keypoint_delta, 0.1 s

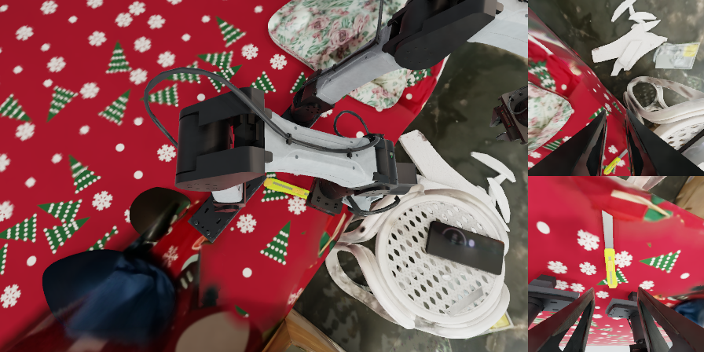R 121 653 123, -19 98 4, -33 -3 -94, 58. L 507 578 244, 14 99 5, 27 1 -96, 27. Camera 1110, 0 97 24, 100 0 0

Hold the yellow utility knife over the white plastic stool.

R506549503499498505499502514 L500500500499500504501500496
